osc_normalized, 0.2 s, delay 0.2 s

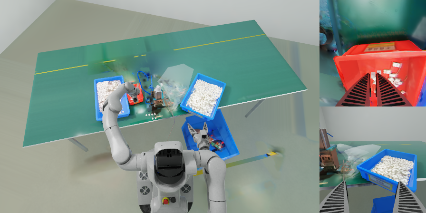R 332 -256 172, 92 1 -38, 2 -100 2, 119. L 721 228 32, 42 -4 -91, -18 98 -12, 13. Camera -187 48 1417, 48 -2 -87, -5 -100 -1

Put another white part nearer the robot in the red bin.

[0.000, 0.000, 0.000, 0.000, 0.000, 0.000, -0.98, 0.000, 0.000, 0.000, 0.002, 0.007, 0.000, 0.66]
